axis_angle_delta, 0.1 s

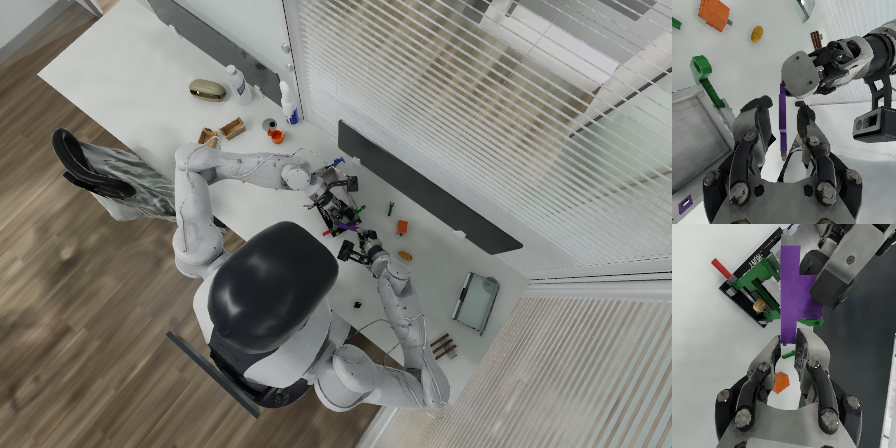R 371 -34 202, 34 74 -59, 71 21 67, 16. L 371 23 231, 5 -86 -50, -55 -45 71, 27. Camera 139 -96 1312, 17 13 -98, 63 -77 1

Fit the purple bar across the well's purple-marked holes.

right position: 0.0 0.0 0.0; rotation: 0.28 0.74 -0.61 0.1; gripper: 0.0
left position: 0.1 -0.4 -0.5; rotation: 0.78 0.40 0.49 0.4; gripper: 2.8
